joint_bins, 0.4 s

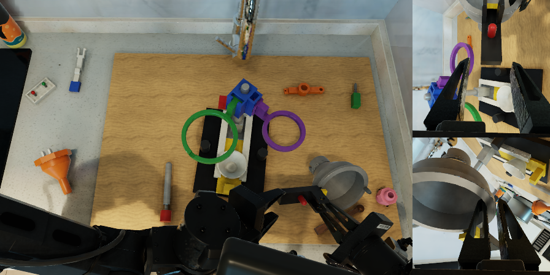R joints 35 85 -23 -53 3 123, 326 -109 154, 63 61 -48, -75 34 -57, 8. L joints -68 93 -49 -33 32 71, 298 -12 218, 66 -58 -48, -64 -11 -76, 36. Camera 194 62 706, 34 10 -93, 27 -96 0

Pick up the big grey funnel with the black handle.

128 128 128 127 128 128 0 134 138 126 118 123 131 101
